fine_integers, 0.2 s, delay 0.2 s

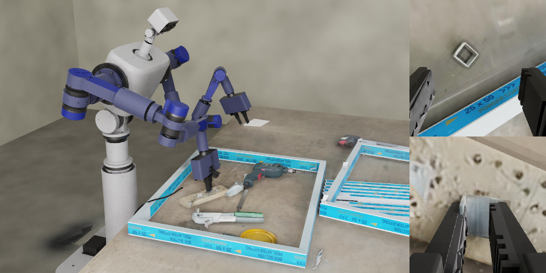R 455 -76 40, 17 -4 -98, -18 -98 0, 10. L 450 431 178, 41 15 -90, 88 -34 34, 40. Base. Camera 1036 -1619 871, -34 88 -34, 93 36 0
45505,-7620,4035,30971,-2804,2712,1014,45046,43117,17777,23906,17292,6440,4011,0,0,0

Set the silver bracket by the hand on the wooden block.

45476,-7621,3980,30971,-2804,2712,2511,45046,43117,17777,23909,17301,6435,3972,0,0,7
